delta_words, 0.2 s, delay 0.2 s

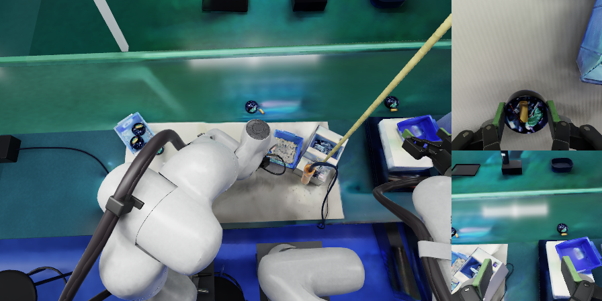R 527 734 306, -4 56 83, 100 1 4, 91. L 69 1069 301, -3 100 -3, 99 2 -13, 57. Camera 1114, -2 95 33, 100 2 0

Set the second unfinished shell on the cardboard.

R open 1 L left 1 up 3 near 18 tipaway 2 ccw 4 tipright 1 close 40
